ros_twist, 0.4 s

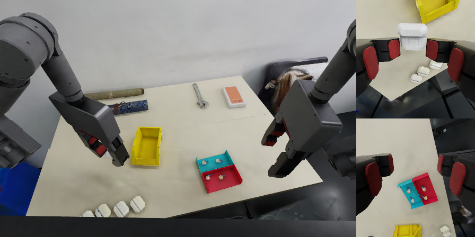R 462 -332 890, 0 0 -100, -99 13 0, 106. L 454 264 889, 0 0 -100, -49 -87 0, 38. Base. Camera 138 0 1455, 67 2 -74, 2 -100 -1

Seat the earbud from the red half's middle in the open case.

right_twist: {linear: {x: 0.000, y: 0.000, z: 0.000}, angular: {x: 0.00, y: 0.00, z: 0.00}}
right_gripper: {position: 0.106}
left_twist: {linear: {x: 0.000, y: 0.000, z: 0.000}, angular: {x: 0.00, y: 0.00, z: 0.00}}
left_gripper: {position: 0.028}
cmd_vel: {linear: {x: -0.006, y: -0.002}, angular: {z: 0.049}}
